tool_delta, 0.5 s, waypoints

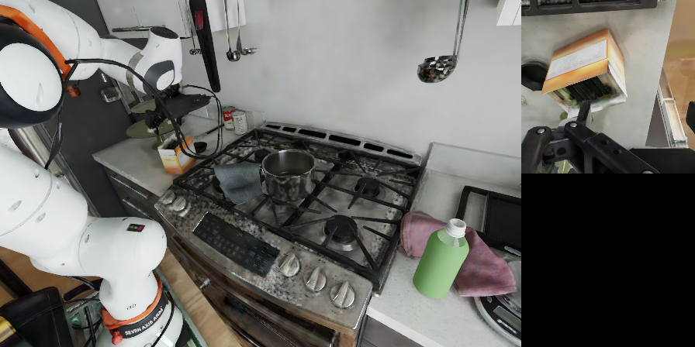R -368 343 845, -36 88 32, -67 0 -74, 87. Camera 583, -6 56 83, 99 10 0

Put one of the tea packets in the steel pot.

R492491514499503495460
